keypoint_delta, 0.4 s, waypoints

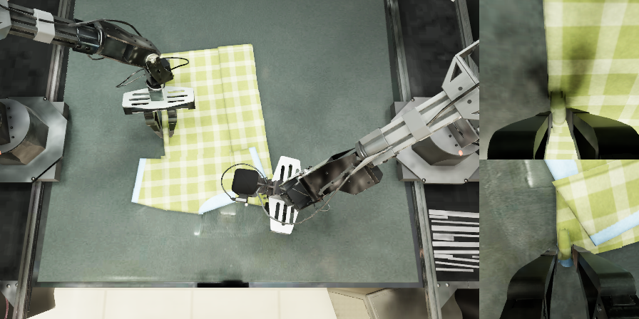R 67 838 143, -29 96 5, 17 0 99, 12. L -171 840 307, 4 94 -34, 99 0 12, 11. Camera 862, 0 96 28, 100 0 0

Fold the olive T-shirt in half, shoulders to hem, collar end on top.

R500499499501501512497501488 L510488501474501497496499500
